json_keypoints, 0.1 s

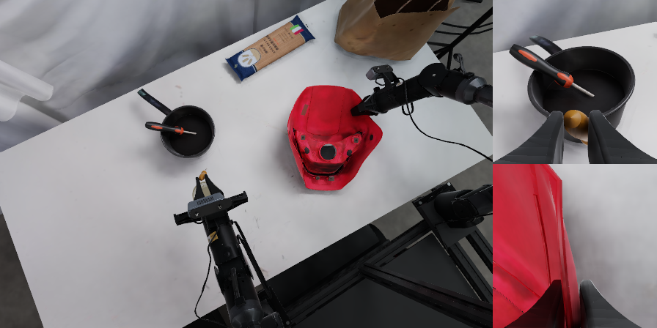R 356 -222 70, 25 46 -85, -8 -87 -49, 7. L 362 257 204, 91 -11 -39, -18 -98 -13, 14. Camera 233 214 896, 17 -9 -98, -49 -87 0
{"right": {"points": [325.9, -277.8, 172.5, 356.9, -210.4, 77.2, 354.8, -234.2, 63.6]}, "left": {"points": [252.6, 270.8, 251.4, 359.2, 240.9, 202.2, 365.2, 273.8, 206.6]}}

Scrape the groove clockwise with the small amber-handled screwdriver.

{"right": {"points": [325.9, -277.9, 172.4, 356.7, -213.8, 75.3, 355.2, -231.1, 65.4]}, "left": {"points": [234.1, 280.4, 274.3, 331.7, 262.6, 206.1, 336.4, 281.4, 210.8]}}
